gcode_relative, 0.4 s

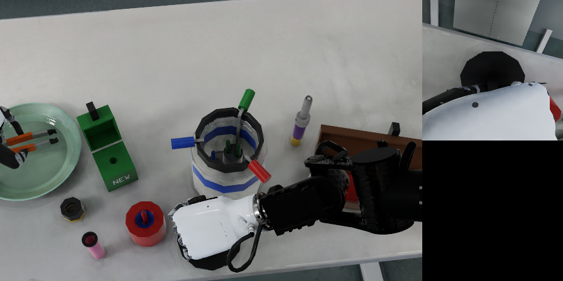R 351 44 48, 10 4 -99, -27 96 1, 13, tips -26 121 183, -32 161 205, -38 125 157, -59 130 148, -79 136 140. L 546 360 54, 17 -48 -86, 97 25 5, 29, tips 10 115 196, 12 179 203, 23 127 151, 45 133 145, 66 138 140. Camera 82 64 888, 47 -4 -88, -8 -100 0

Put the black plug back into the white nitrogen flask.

T1 G91 G1 X-0.7 Y0.1 Z16.0 A-0.4 B-0.4 C0.3 S0.0
T2 G91 G1 X0.1 Y0.2 Z-19.9 A-0.3 B0.1 C0.3 S34.5
